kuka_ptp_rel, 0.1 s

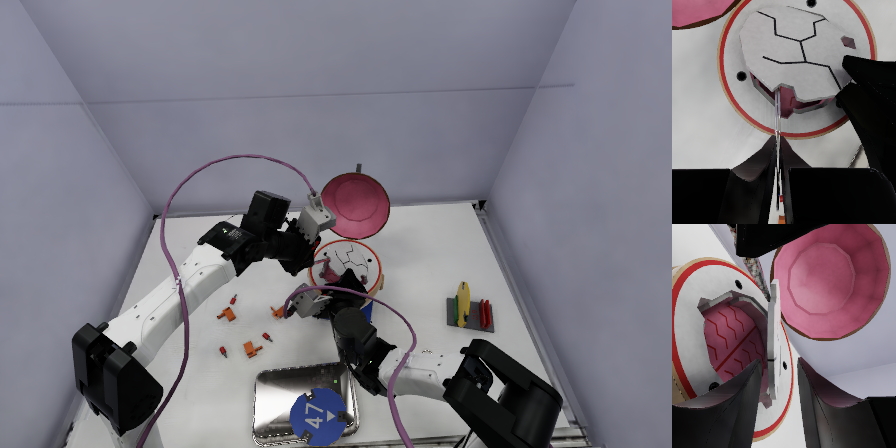R joints 48 94 39 53 37 -58, 371 -73 195, 98 21 -6, 15 -49 86, 30. L joints -33 109 106 -42 17 19, 400 3 226, 39 -62 -69, -85 -53 0, 4. Camera -46 -53 878, 65 -1 -76, -4 -100 -2

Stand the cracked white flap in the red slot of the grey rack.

R: PTP_REL {A1 0.11, A2 0.00, A3 -0.08, A4 0.11, A5 0.16, A6 0.01}
R: GRIP(28.8)
L: PTP_REL {A1 0.03, A2 -0.02, A3 -0.05, A4 0.02, A5 0.02, A6 0.02}
L: GRIP(0.0)
